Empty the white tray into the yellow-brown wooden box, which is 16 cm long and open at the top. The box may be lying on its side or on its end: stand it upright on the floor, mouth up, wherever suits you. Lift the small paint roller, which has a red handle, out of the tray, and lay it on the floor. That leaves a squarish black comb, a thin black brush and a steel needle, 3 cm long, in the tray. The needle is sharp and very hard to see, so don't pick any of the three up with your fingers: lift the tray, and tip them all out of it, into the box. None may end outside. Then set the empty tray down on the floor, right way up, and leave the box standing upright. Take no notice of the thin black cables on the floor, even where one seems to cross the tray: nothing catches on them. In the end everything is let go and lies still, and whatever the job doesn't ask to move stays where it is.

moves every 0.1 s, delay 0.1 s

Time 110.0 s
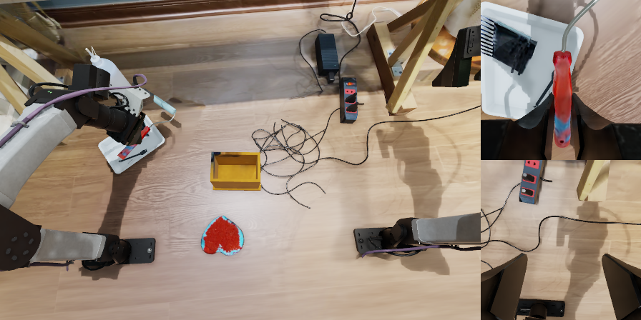C572 R616601330494583556599496515087 L426653318520595526587495450018

L558515516507458500490
L557525517506463501490
L540539517505475501490
L525545519506485502490
L506541517506492502490
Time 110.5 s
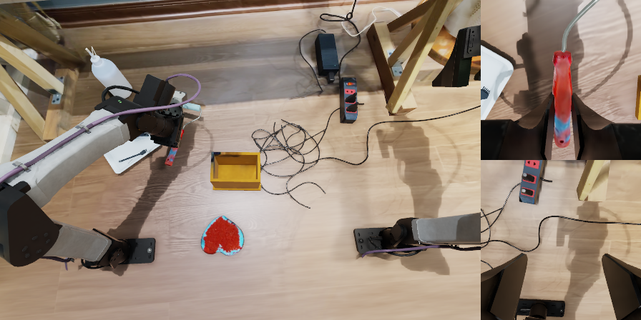C572 R616601330494583556599496515087 L451662318513594530597494478018

L493540512504496504490
L488532506502497505490
L488525503502497505490
L489517504503498505490
L489514505503498505490
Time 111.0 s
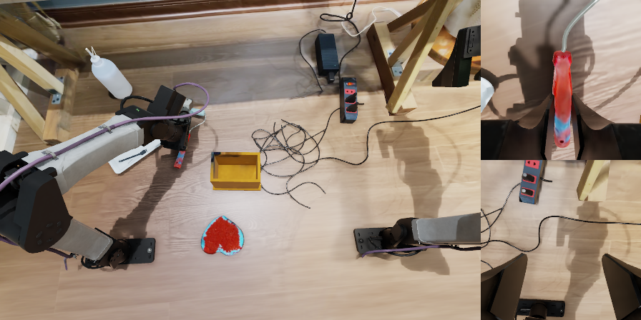C572 R616601330494583556599496515087 L451670318512595530598494480018

L489512506503498505490
L489512506503497505490
L489512505503498505490
L489512505502498505490
L490511504502498504490
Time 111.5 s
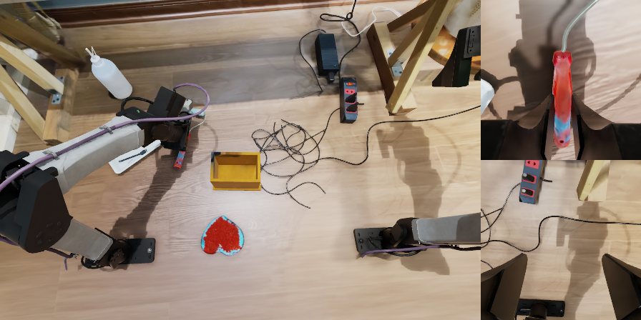C572 R616601330494583556599496515087 L450671319511594531598496480018

L493507503501499503490
L495503503
L497500503
L498499502
hold
